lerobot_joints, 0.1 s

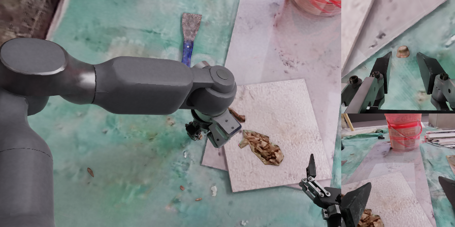R joints -101 76 34 128 13 -12 -1, 417 -216 193, 95 14 -26, 15 -99 0, 88. L joints -14 -63 76 -88 2 25 63, 444 84 23, 1 1 -100, -82 58 0, 33. Camera 93 59 1028, 36 11 -93, 30 -96 0
{"right_j1.pos": -100.7, "right_j2.pos": 75.9, "right_j3.pos": 34.1, "right_j4.pos": 128.3, "right_j5.pos": 12.8, "right_j6.pos": -12.1, "right_j7.pos": -1.2, "right_grip.pos": 100, "left_j1.pos": -14.4, "left_j2.pos": -63.2, "left_j3.pos": 75.7, "left_j4.pos": -87.5, "left_j5.pos": 1.8, "left_j6.pos": 24.8, "left_j7.pos": 63.4, "left_grip.pos": 38}

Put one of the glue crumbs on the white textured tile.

{"right_j1.pos": -100.7, "right_j2.pos": 75.9, "right_j3.pos": 34.1, "right_j4.pos": 128.3, "right_j5.pos": 12.8, "right_j6.pos": -12.1, "right_j7.pos": -1.2, "right_grip.pos": 100, "left_j1.pos": -13.8, "left_j2.pos": -63.6, "left_j3.pos": 76.1, "left_j4.pos": -86.8, "left_j5.pos": 2.1, "left_j6.pos": 24.5, "left_j7.pos": 62.8, "left_grip.pos": 37}
